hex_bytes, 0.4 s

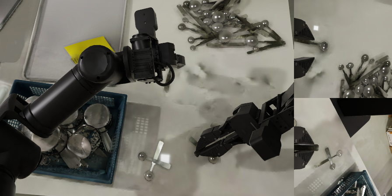R 148 687 98, -58 77 -27, -66 -26 70, 12. L 70 707 350, 28 91 31, 95 -30 2, 38. Camera 782, 0 95 33, 100 0 0

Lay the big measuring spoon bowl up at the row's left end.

7EEA6F595565A2A807FFF8AB846605645651510A73
